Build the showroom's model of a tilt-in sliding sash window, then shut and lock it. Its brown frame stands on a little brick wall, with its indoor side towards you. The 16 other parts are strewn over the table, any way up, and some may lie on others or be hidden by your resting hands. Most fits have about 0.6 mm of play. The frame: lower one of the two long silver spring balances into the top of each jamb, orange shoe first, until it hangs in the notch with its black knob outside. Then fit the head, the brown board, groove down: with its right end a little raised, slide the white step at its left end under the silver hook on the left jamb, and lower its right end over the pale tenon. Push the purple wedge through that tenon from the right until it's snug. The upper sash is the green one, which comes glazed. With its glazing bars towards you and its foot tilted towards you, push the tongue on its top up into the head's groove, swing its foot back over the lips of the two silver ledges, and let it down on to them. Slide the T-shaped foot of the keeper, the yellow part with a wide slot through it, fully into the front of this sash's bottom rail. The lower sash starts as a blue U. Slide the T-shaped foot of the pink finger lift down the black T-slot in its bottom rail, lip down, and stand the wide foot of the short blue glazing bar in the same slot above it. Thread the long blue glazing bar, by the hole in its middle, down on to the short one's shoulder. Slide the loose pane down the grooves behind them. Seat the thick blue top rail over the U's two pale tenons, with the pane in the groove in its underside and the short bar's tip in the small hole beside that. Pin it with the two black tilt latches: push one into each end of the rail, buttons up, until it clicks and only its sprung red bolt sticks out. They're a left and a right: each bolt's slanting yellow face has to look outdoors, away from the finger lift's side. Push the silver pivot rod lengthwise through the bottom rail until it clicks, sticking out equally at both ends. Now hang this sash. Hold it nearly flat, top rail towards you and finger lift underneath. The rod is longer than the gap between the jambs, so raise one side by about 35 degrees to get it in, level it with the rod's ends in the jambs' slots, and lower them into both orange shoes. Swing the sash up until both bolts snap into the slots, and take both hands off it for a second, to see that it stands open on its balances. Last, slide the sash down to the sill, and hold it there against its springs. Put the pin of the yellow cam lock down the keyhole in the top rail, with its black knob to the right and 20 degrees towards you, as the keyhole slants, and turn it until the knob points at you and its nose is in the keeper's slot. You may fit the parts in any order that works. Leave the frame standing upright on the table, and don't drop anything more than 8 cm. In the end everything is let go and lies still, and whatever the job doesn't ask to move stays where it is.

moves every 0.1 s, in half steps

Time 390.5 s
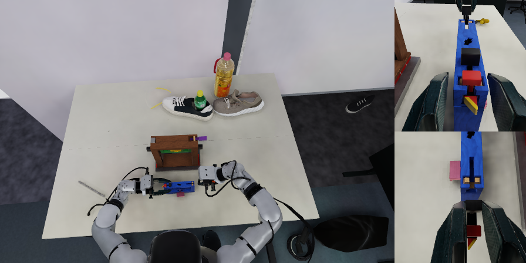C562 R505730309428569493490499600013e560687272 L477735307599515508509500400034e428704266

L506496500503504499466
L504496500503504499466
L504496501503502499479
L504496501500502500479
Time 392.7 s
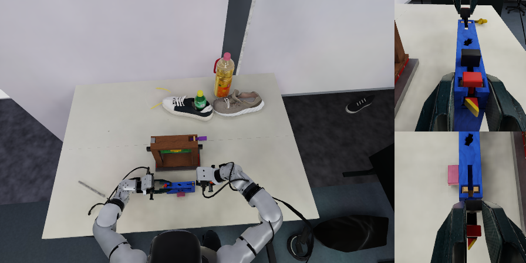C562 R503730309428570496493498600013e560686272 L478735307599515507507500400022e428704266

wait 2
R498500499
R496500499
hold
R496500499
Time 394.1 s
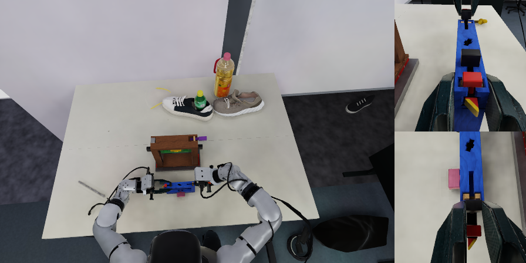C562 R501730308428570496493498600013e559686273 L478735307599515507507500400022e428704266

R492498499
R492498499
R492500499
R494500500
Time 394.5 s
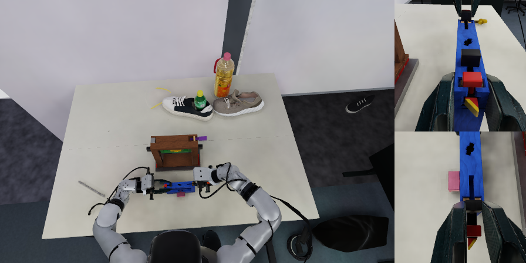C562 R500730308428569496493498600013e559686273 L478735307599515507507500400022e428704266

R496498499
hold
hold
hold
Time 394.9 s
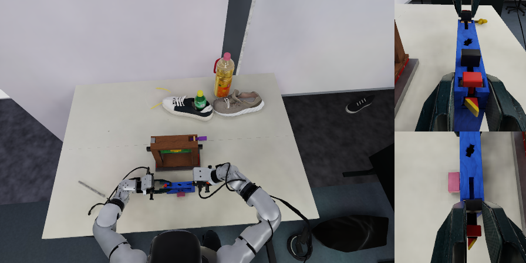C562 R500730308428569496493498600013e559686273 L478735307599515507507500400022e428704266

R490500498
R481500499
R475500498
R477500499
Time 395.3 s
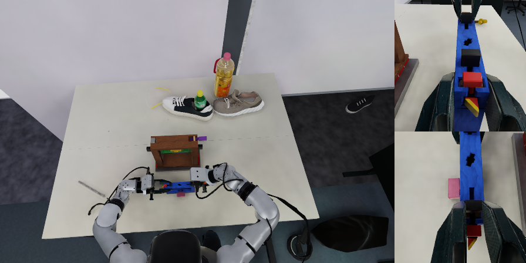C562 R497730308428569496493498600013e558686275 L478735306599515507507500400022e428704266

R484502498
R486500498
R486500498
R487500499
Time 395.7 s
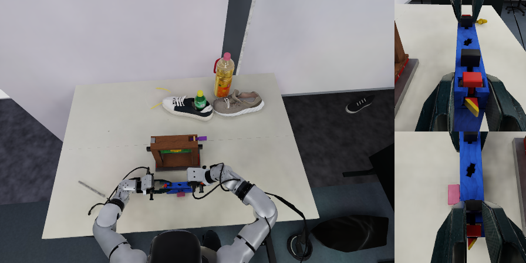C562 R494730308428569496493498600013e556686276 L478735306599515507507500400022e428704266

R489498496500496500490
R487496495501494503490
R485494494501494503490
R487494495501494503490
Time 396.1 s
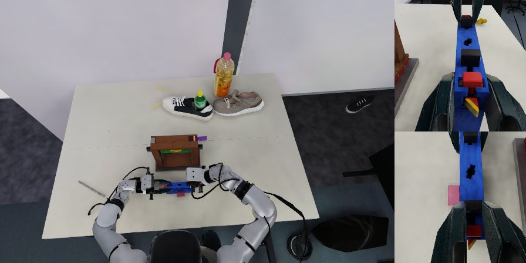C562 R494730308429570496493499600013e556686276 L478735306599515507507500400022e428704266

R487494495501494503490
R489494496500494504490
R489494496502494505490
R489494496503494503490
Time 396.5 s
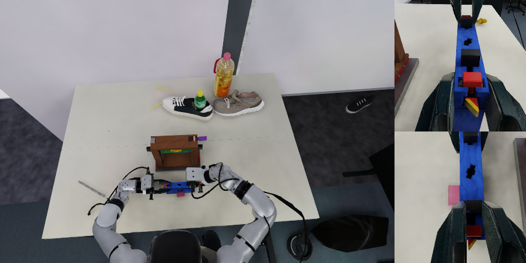C562 R493730308429570495493499600013e556686276 L478735306599515507507500400022e428704266

R489494496503496503490
R490496494
R490496494
R491496494
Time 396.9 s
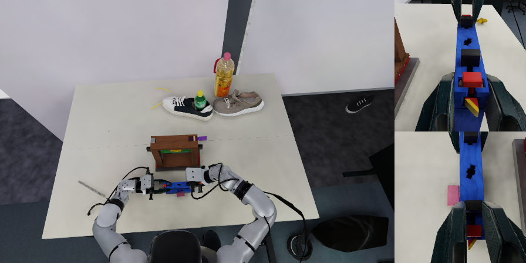C562 R493730308429570496493498600013e556686276 L478735307599515507507501400022e428704266

R493496495
R493496495
R493496495
R493496495
R493496495
R493496495
R493496495
R493496495
R493496495
R498498499499498502490
R502502501500500500490
R503502503
hold
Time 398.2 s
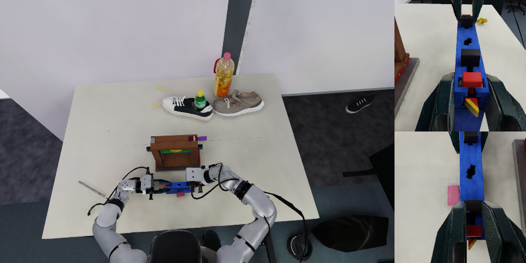C562 R493730308428570496492498600013e556686276 L478735307599515507507501400022e428704266

hold
hold
hold
hold
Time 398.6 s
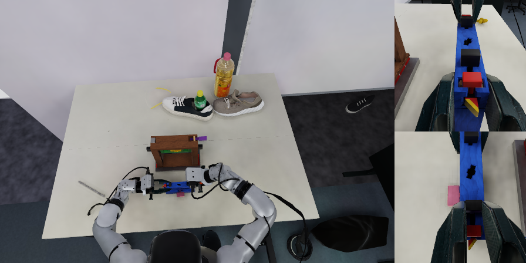C562 R493730308428570496492498600013e556687276 L478735307599515507507501400022e428704266

hold
R500502500499502497514
hold
hold
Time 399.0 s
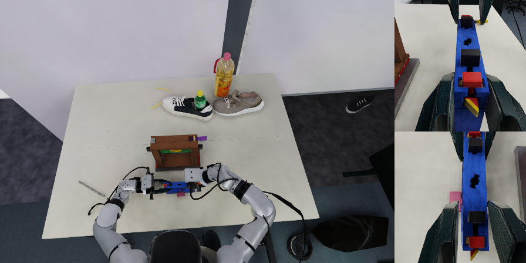C562 R492729307428569495490497599025e555687277 L478735307599515507507501400022e428704266

R513506505499506497491
R511504504499504497489
R507504503499504497494
R504504500
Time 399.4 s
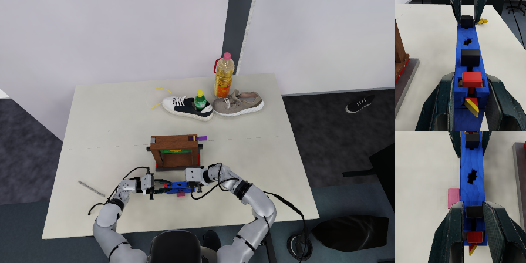C562 R493730308428570496492498600016e556686276 L478735307599515507507501400022e428704266

R503502499
hold
R513488501
R525476502
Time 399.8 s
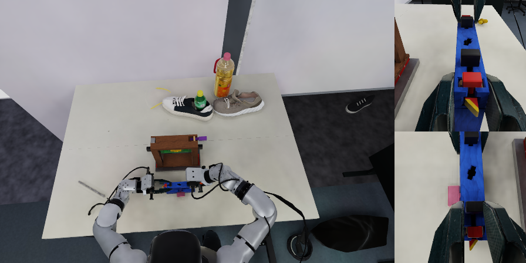C562 R494729308429570496493498600016e556686276 L478735307599515507507501400022e428704266

R532468502
R530464501
R515474500
R504484500
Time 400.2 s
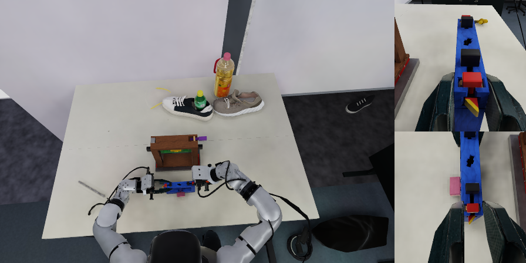C562 R499725308429570496493499600016e559683273 L478735307599515507507500400022e428704266

R498492499
R497494501
R497494501
R497494501
R497496501
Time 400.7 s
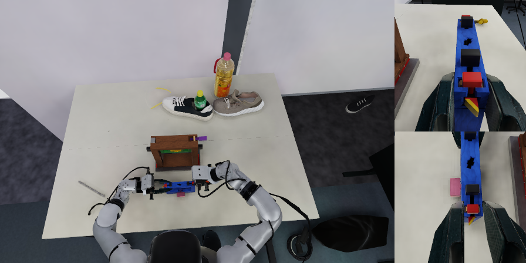C562 R499724308429570496493498600016e559683273 L478735307599515507507500400022e428704266

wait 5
L497502501
L497502501500500500514
L498502499500500500514
L499500502500498500511
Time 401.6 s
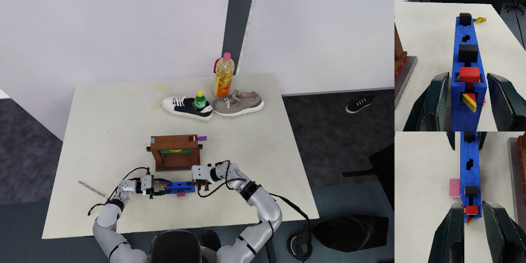C562 R499724308429570496492498600016e559683273 L478736306599515506506500400033e428705266

L501496503
L499496502
hold
hold
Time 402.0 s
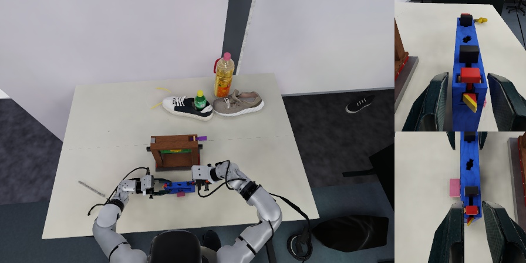C562 R499724308429570496492498600016e559683273 L478736306599515507507500400034e428704266

L478496500
L458492498
L444490499
L441488502
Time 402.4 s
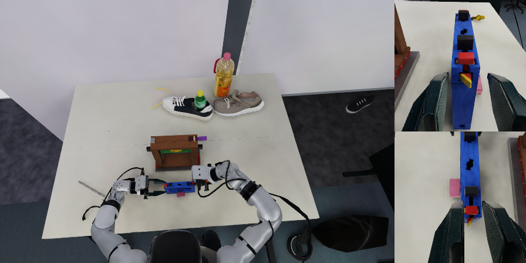C562 R499724308429570496492498600016e559683273 L471735305599516506506500400034e427704264

L446488500496486494500
L451488498493474491500
L455486495489466485500
L460484497490462483500
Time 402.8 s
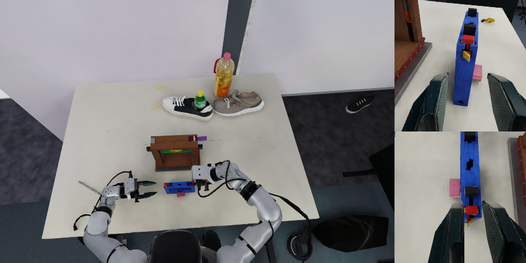C562 R499724308429570496492498600016e559683273 L463734304598513517518496402034e423703260

L458480503490458483500
L459478505489458485500
L462478508489458485500
L461480510488456487500e478482452
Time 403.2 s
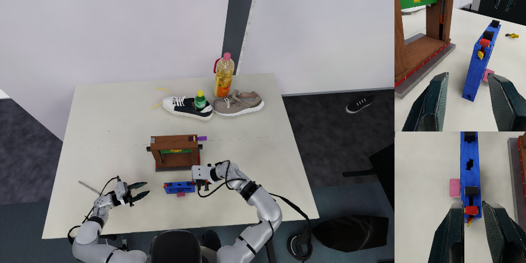C562 R499724308429570496492498600016e559683273 L454731305589508544545485412034e417698251

L462482513487456488500e482480454
L464480516486458492500
L469482518487460495500
L467492517483458493500
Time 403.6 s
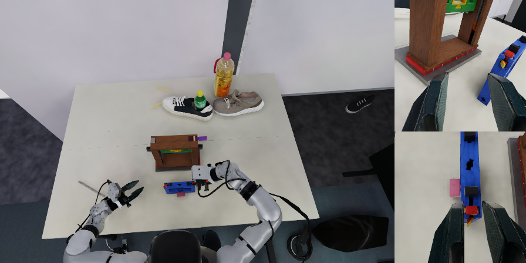C562 R499724308429570496492498600016e559683273 L447729308575510565566477428034e414693245

L465498518483458495500
L463504517480458496500
L462510515477458497500
L462516513477456497500
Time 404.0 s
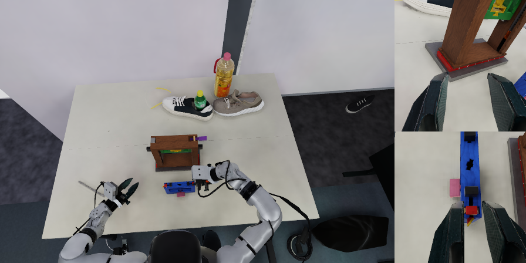C562 R499724308429570496492498600016e559683273 L441728311556517581581470450034e414689242

L461522512477456499500
L459524511478458502500
L455526510477458504500
L452526511479458504500e498500488
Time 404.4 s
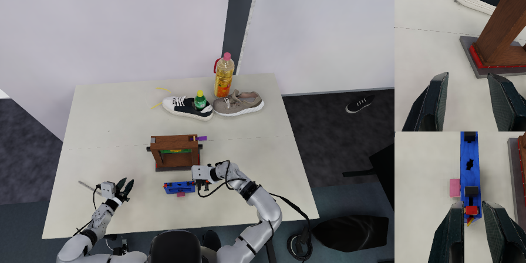C562 R499724308429570496492498600016e559683273 L435732314536528589591467473034e413687241

L448526507479458504500e498504488
L446518511483458506500
L446508515488458508500
L441516507485458509500
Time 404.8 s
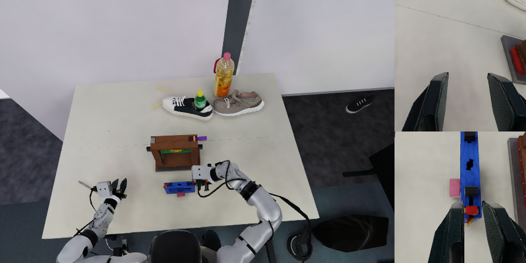C562 R499724308429570496492498600016e559683273 L424737315508541591595470505034e413688240

L439518501486458507500
L435516500486456507500
L432516497486456507500
L429514493485456509500
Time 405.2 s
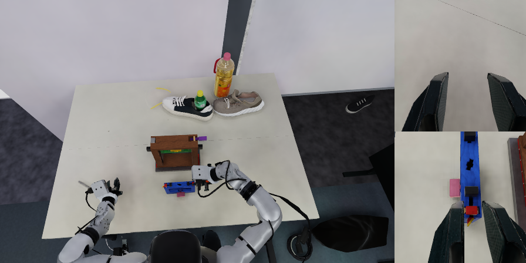C562 R499724308429570496492498600016e559683273 L414740315483548586592477532034e413689241

L431516489486456507500
L431514489488456508500
L432512488488454508500
L432510486488454508500
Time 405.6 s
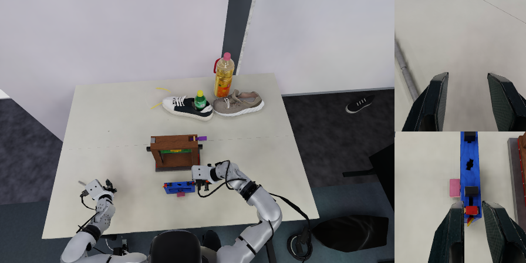C562 R499724308429570496492498600016e559683273 L403743314459553574581484557034e414693242

L440514482489456506500
L447514481489460506500
L461510484491470505500
L469508485492474503500e506530502
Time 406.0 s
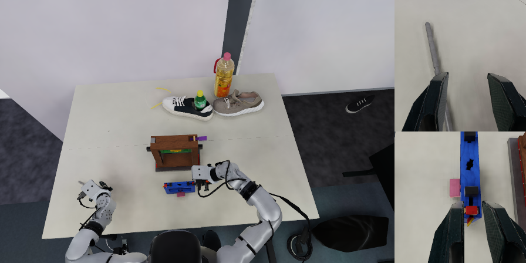C562 R499724308429570496492498600016e559683273 L395746311443557559567490574034e415698244

L476510486490476503500e508534501
L476502490492478503500
L474494494495480507500
L483496495496488505500
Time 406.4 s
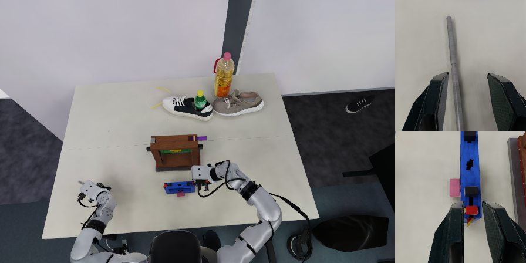C562 R499724308429570496492498600016e559683273 L392749309436560548556494582034e416702245

L489502496494488504500
L490506494492484503500e512530507
L489510491490480504500e517538511
L485500494493486506500
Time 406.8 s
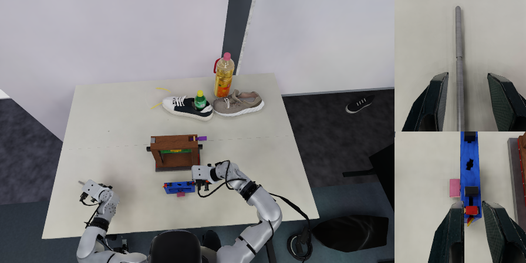C562 R499724308429570496492498600016e559683273 L392751308432562539548499587034e418707247

L483490495497494507500
L492490499
L496494500
L496494500
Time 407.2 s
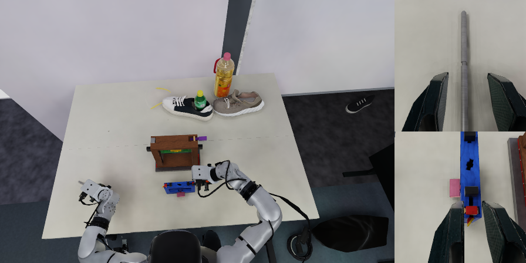C562 R499724308429570496492498600016e559683273 L391751308430562537547500588034e419707247

L496494500
L496496499
hold
hold
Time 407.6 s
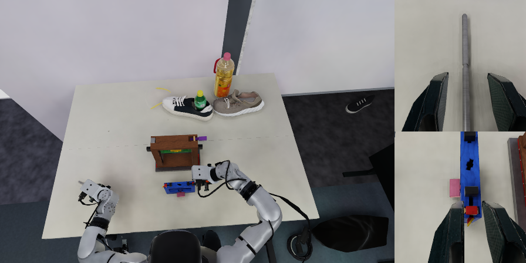C562 R499724308429570496492498600016e559683273 L390750308430561537547500588034e419707247

hold
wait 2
L486510507500498500495
L473520513500498500495
L467526513
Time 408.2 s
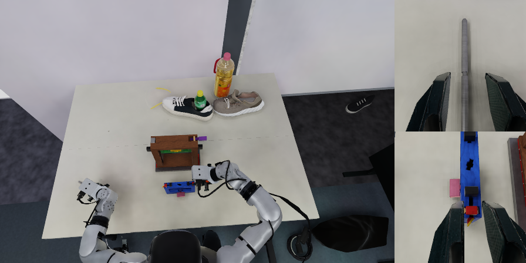C562 R499724308429570496492498600016e559683273 L387752309429560537546500589030e420708249

L470528510
L475524509e517522516
L477522510e519520518
L479514509
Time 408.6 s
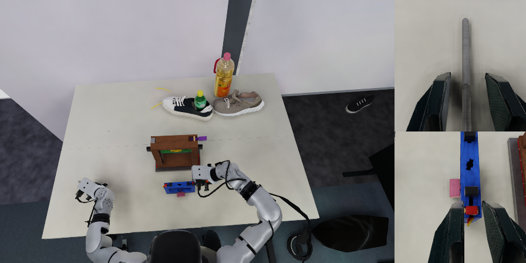C562 R499724308429570496492498600016e559683273 L383756311430561537546500589030e422711252

L481510505
L493508506
L499506504
L503504503
